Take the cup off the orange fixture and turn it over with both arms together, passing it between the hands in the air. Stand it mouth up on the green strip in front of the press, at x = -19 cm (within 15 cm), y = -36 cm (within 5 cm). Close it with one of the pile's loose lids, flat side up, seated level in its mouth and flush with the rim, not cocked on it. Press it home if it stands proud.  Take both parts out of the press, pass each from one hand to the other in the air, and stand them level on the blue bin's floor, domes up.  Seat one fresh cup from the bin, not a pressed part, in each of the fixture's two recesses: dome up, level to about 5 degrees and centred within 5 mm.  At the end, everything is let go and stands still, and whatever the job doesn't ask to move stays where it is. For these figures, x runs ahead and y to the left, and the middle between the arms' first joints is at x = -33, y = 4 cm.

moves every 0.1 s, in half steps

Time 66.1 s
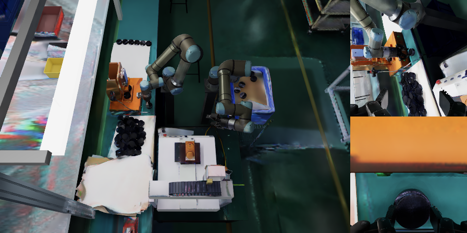C563 R439984525501600500501500600044 L556889440428554543547584472075

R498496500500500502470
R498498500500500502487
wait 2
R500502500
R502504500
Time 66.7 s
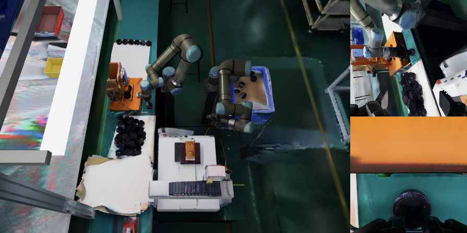C563 R439983525500600500501500600022 L556889440428554543547584472075

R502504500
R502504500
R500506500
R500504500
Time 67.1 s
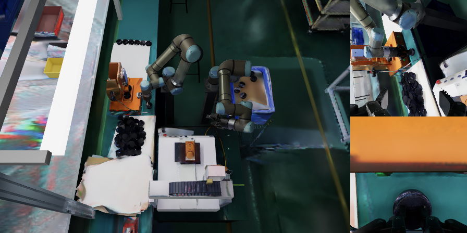C563 R439984525500600500501500600022 L556889440428554543547584472075

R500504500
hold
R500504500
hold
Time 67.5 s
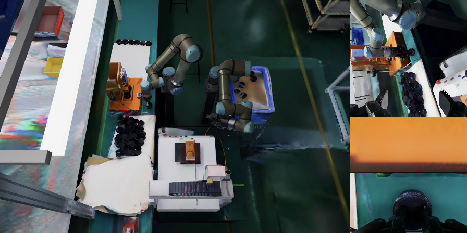C563 R439985525500600500501500600022 L556889440428554543547584472075

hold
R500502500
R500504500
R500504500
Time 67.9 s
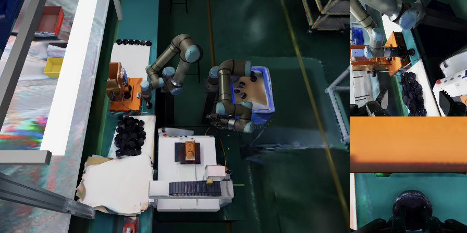C563 R439985525500600500501500600022 L556889440428554543547584472075

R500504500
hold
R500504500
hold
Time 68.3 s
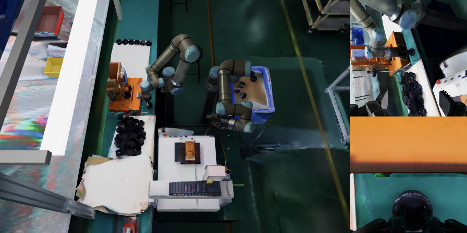C563 R439986525500600500501500600022 L556889440428554543547584472075

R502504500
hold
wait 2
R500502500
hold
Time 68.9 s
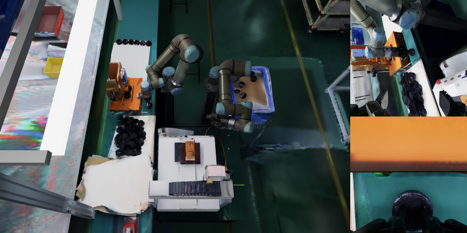C563 R439986525500600500501500600022 L556889440428554543547584472075

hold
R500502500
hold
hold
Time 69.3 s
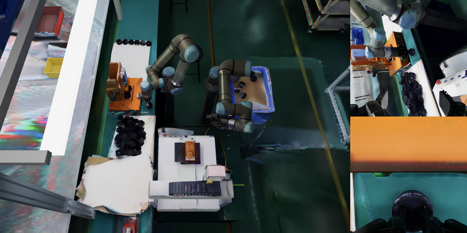C563 R439986525500600500501500600022 L556889440428554543547584472075

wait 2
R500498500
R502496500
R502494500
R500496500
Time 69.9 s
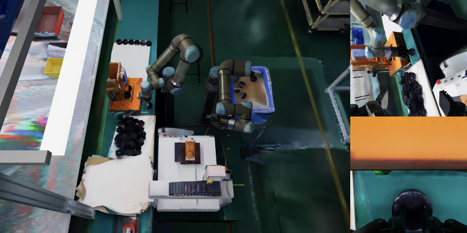C563 R439986525500600500501500600022 L556889440428554543547584472075

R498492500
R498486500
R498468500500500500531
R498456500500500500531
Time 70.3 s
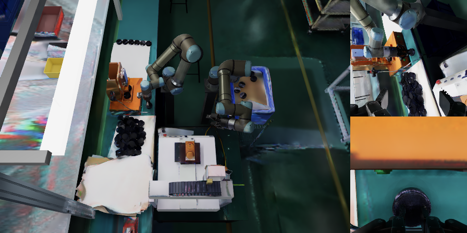C563 R440983525500600500501500600030 L556889440428554543547584472075

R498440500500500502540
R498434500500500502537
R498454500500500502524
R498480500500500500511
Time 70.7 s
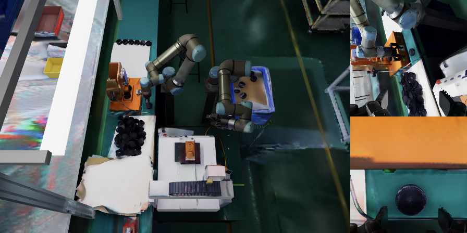C563 R439973525500600500501500600073 L556889440428554543547584472075

hold
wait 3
R488478500502504511500
R475458502505508521500
R465454504508512534500
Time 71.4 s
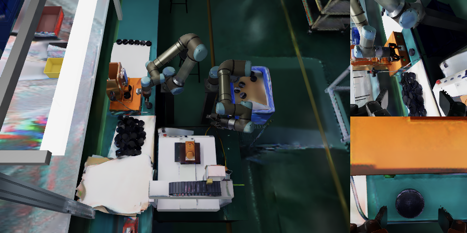C563 R438970525494600501503499600073 L556889440428554543547584472075

R461468505508512538500
R461476505510512538500
R461478505510512538500
R462478506510514536500
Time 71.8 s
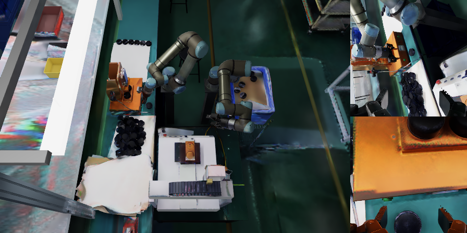C563 R429964527468594510513494599073 L556889440428554543547584472075

R464480506508514538500
R462478506508514538500
R462478506510512538500
R462478506510512536500
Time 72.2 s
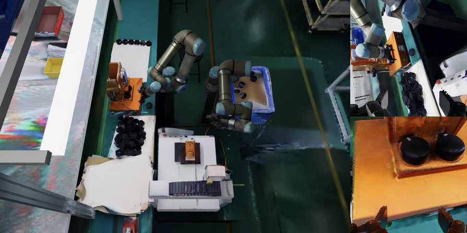C563 R422959528447583518523493597073 L556889440428554543547584472075

R464478506510514536500
R462478506510514538500
R462478506510514538500
R462478506510512538500
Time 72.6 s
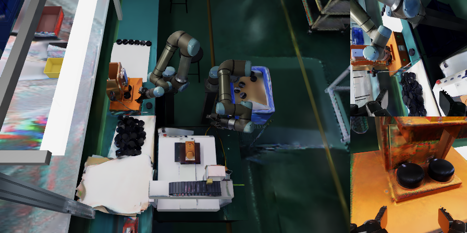C563 R415955529431567528533494594073 L556889440428554543547584472075

R464478506508512536500
R464478506510512536500
R464476506510514536500
R462476506510514538500
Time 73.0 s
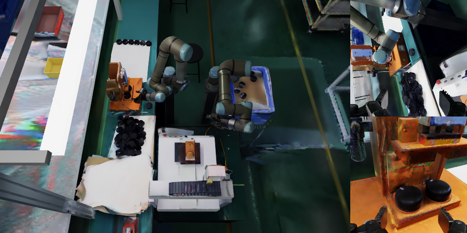C563 R408951530420547538542497591073 L556889440428554543547584472075

R462476506508514538500
R477486504506508523500
R492494501503502509500
hold
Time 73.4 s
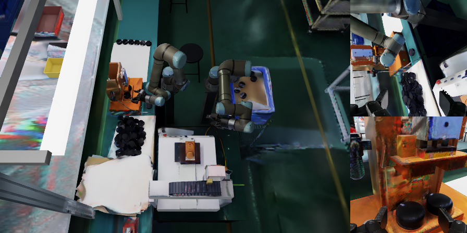C563 R404948530417535543546500589073 L556889440428554543547584472075

hold
hold
hold
R496502501
R485512504
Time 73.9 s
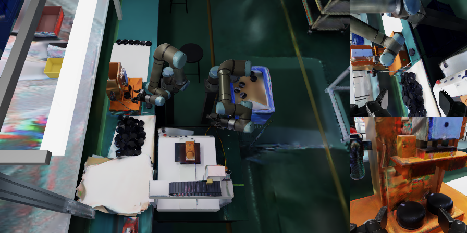C563 R404948530417535543546500589073 L556889440428554543547584472075

R470526509
R457538515
R452544520
R451544524
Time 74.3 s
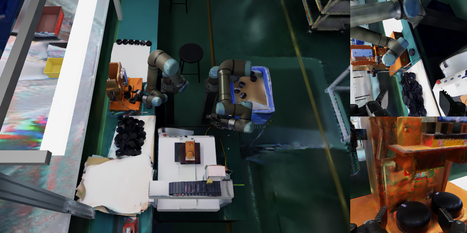C563 R396955533416535543546500589073 L556889440428554543547584472075

R457540527
R465532525
R479522517
R491510507
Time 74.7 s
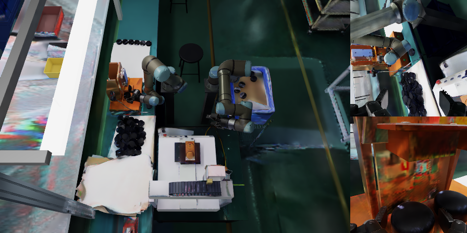C563 R391960537417535543546500589073 L556889440428554543547584472075

R498502502
hold
hold
hold
R498500500502500500475
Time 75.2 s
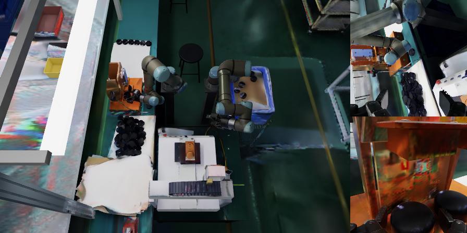C563 R391960537417535543546500589073 L556889440428554543547584472075

R498500498502500500475
R498500500500502500476
R500500498500500500488
R500500500500500500488
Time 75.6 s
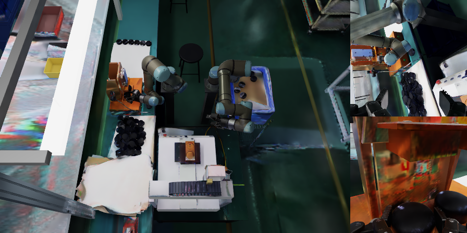C563 R391960537417535543546500589061 L556889440428554543547584472075

R500500500500500500488
R500488500
R500474500
R504462499
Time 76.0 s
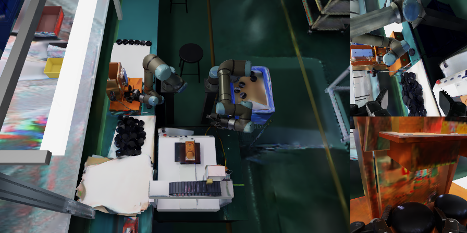C563 R391957537417535543546500589061 L556889440428554543547584472075

R509460497
R534452481
R558446469
R576440460
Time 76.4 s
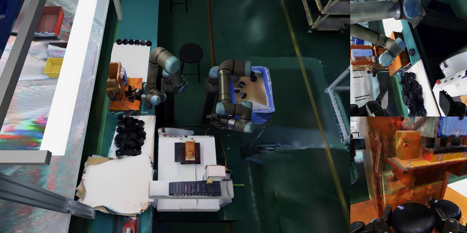C563 R398949533417535543546499589061 L556889440428554543547584472075

R575440462
R547460475
R518482491
R498500502
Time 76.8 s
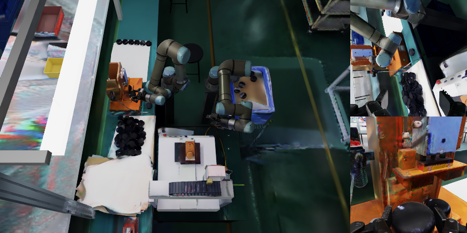C563 R405943529417535543546500589061 L556889440428554543547584472075

R500500500
hold
hold
hold
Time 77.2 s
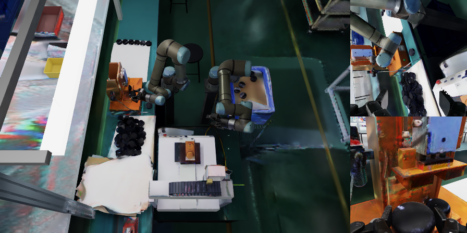C563 R405943529417535543546500589061 L556889440428554543547584472075

L496504510499502496500
L486510532490514488500
L475520565479528478500
L469530588469544468500
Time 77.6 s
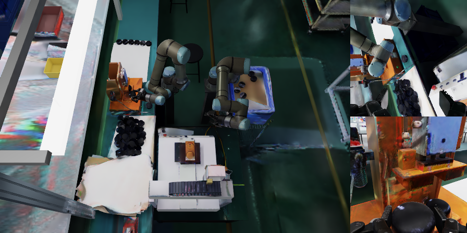C563 R405943529417535543546500589061 L554892448438564545550577460075

L473538599462550463500
L482542594452554457500
L492540582446552458500
L499534563444548460500
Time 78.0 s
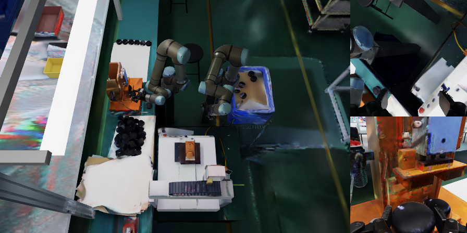C563 R405943529417535543546500589061 L551900464473589537547546425075

L505526543447542465500
L507516528452534470500
L506508515461526477500
L505504509474516487500
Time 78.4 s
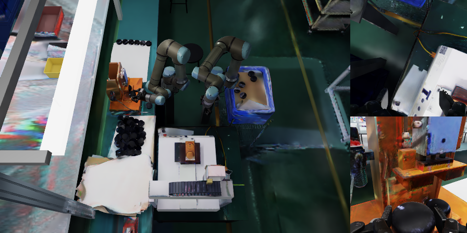C563 R405943529417535543546500589061 L552903469494599515536516408075

L501502504489506496500
hold
hold
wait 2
R503502494500496500490
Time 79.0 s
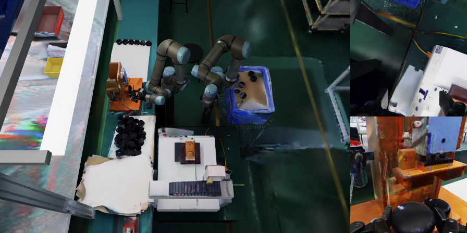C563 R405943529417535543546500589061 L552903469496599510534511406075

R510508475499488496490
R524520445496476489490
R539530413495464483490
R558532386493450479490
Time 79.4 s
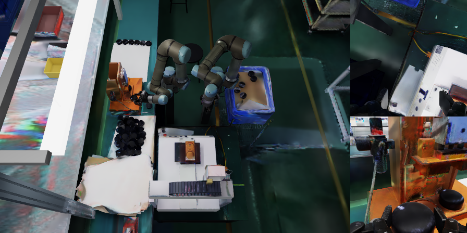C563 R410946518413542528531500595061 L552903469496599510534511406075

R578532361494436477490
R606526344494424477490
R636520330494416477490
R669510328495406481490
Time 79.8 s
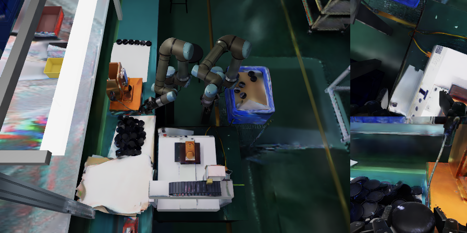C563 R431951489418555484482503598061 L552903469496599510534511406075

R701496333494398485490
R733482349493392493490
R757468373490390496490
R772456404487390502490
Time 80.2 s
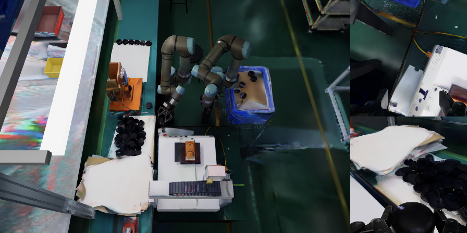C563 R474947462450556434424509565061 L552903469496599510534511406075

R776446439485394506490
R772438473482398509490
R757436505480406511490
R732436529478414512490
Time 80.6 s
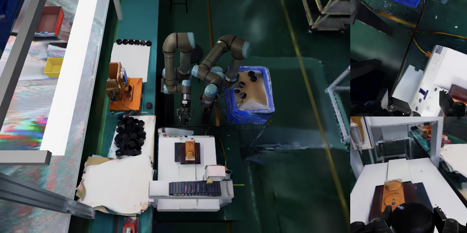C563 R517937457493547412401509512061 L552903469496599510534511406075

R701442546478426510490
R662450552480440509490
R618462546485456508490
R570478532489474504490
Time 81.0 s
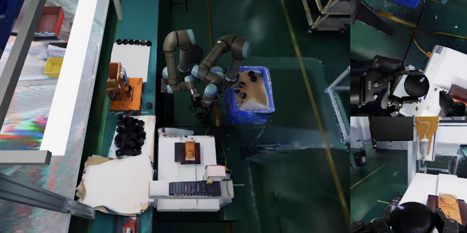C563 R549927465528536411404502471061 L552903469496599510534511406075

R528492515495488503490
R506500503
hold
hold
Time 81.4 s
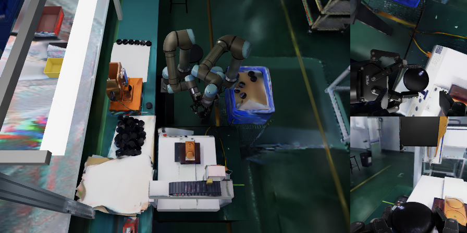C563 R553926467532535412406500466061 L552903469496599510534511406075

hold
L497532495
L495602493
L498666498
L501654504
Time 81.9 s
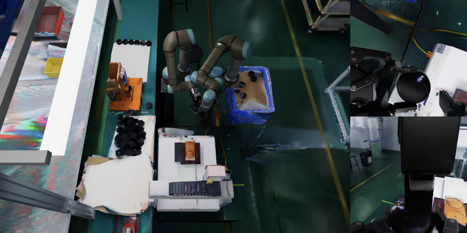C563 R553926467532535412406500466061 L551922469496599510534511406075

L503582507
L500522502
hold
hold
hold
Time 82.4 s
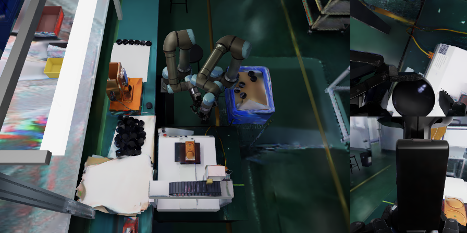C563 R553926467532535412406500466061 L552928469496599510534511407075

L500500502500502500474
L500500502500502500474
L500500502500500500474
L500500500500500500487
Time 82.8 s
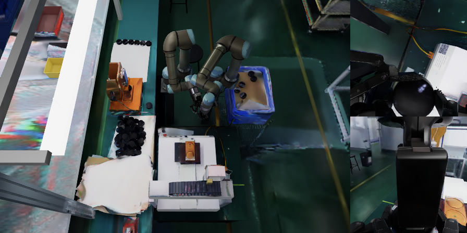C563 R553926467532535412406500466061 L552928469496599510533511406062

L500500500500500500487
L500500500500500500487
hold
R500498500500502500514
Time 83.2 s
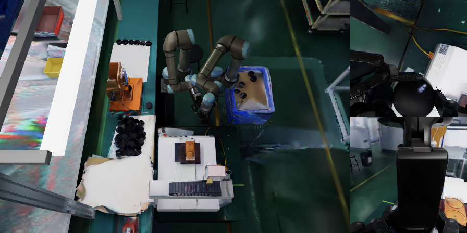C563 R553926467532535412406500466061 L552928469496599510534511406062

R500498500500502500512
R500498500500500500512
hold
hold
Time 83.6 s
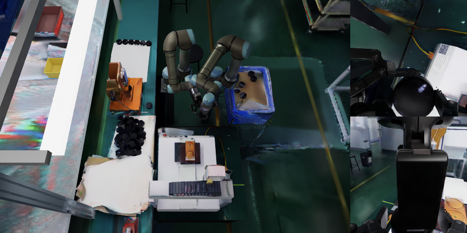C563 R553926467532535412406500466073 L552928469496599510534511406062

hold
hold
L500488500
L500476500
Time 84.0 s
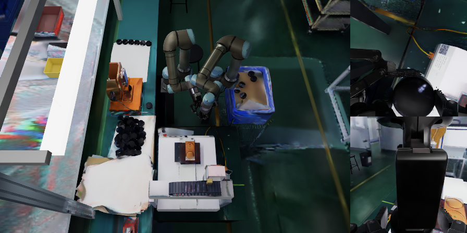C563 R553926467532535412406500466073 L552928469496599510534511406062

L500438500
L500412500
L500390500
L500392500
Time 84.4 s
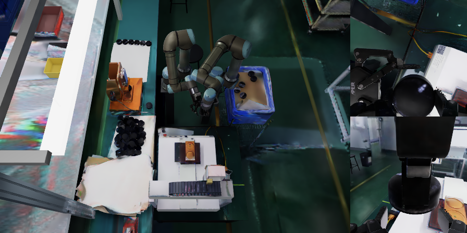C563 R553926467532535412406500466073 L552915469496599510534511407062

L500430500
L498470498
hold
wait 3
R487504494500506498500
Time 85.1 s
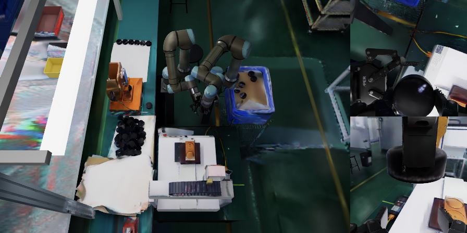C563 R553926467532535412406500466073 L552906469496599510534511406062

R449516479505518497500
R391532459509538495500
R328546448513558496500
R275558452515576494500
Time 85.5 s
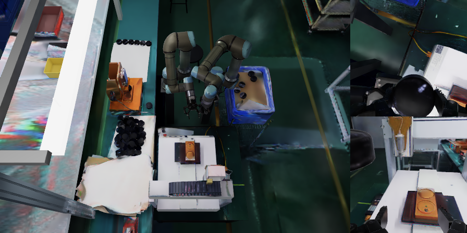C563 R531932460508539408400504492073 L551906469496599510534511406062

R229566470517590493500
R195570503516602491500
R299546514509568493500
R291544546507574495500
